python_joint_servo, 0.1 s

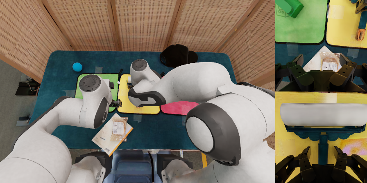R joints -2 28 26 -129 -26 152 -2, 481 -10 33, 1 0 -100, 4 -100 0, 55. L joints 7 -23 -27 -164 -17 142 -55, 332 146 154, 0 0 -100, 8 -100 0, 85. Camera 159 -14 879, 35 1 -94, 4 -100 0
right.servo_j([-0.032, 0.487, 0.455, -2.243, -0.462, 2.648, -0.041])
right.gripper.move(0.055)
left.servo_j([0.118, -0.399, -0.479, -2.859, -0.294, 2.482, -0.965])
left.gripper.move(0.085)

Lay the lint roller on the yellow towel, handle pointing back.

right.servo_j([-0.034, 0.478, 0.457, -2.253, -0.459, 2.649, -0.039])
